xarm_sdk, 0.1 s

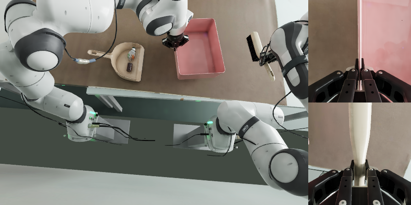R 266 -521 190, 0 0 -100, 19 -98 0, 21. L 350 -102 126, 2 -12 -99, 16 -98 13, 5. Camera -163 -24 926, 25 1 -97, 8 -100 1
right.set_servo_cartesian([265.9, -520.6, 189.9, 180.0, 0.3, 10.8])
right.set_gripper_position(205)
left.set_servo_cartesian([350.1, -102.4, 126.3, 172.8, -0.2, 9.3])
left.set_gripper_position(49)

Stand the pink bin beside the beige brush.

right.set_servo_cartesian([265.9, -520.6, 189.8, 179.9, 0.3, 10.9])
right.set_gripper_position(3)
left.set_servo_cartesian([362.1, -128.5, 118.7, 171.3, -0.1, 10.3])
left.set_gripper_position(0)
